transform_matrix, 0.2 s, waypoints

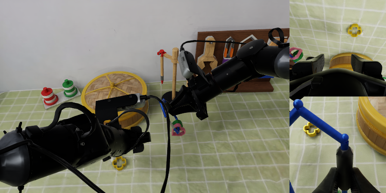R 384 -30 132, -4 78 -63, 100 2 -3, 12. L 301 93 112, 53 -13 -84, -2 99 -16, 56. Camera 18 20 539, 71 4 -70, -1 -100 -7
right matrix: 0.015 0.999 -0.036 0.384 0.629 0.019 0.777 -0.030 0.777 -0.034 -0.629 0.132; gripper: 0.012
left matrix: -0.847 -0.016 0.532 0.301 -0.101 0.986 -0.130 0.093 -0.522 -0.164 -0.837 0.112; gripper: 0.056

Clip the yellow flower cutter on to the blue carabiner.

right matrix: 0.015 0.999 -0.038 0.384 0.629 0.021 0.777 -0.030 0.777 -0.035 -0.628 0.132; gripper: 0.000
left matrix: -0.857 -0.080 0.508 0.304 -0.105 0.994 -0.019 0.118 -0.504 -0.070 -0.861 0.093
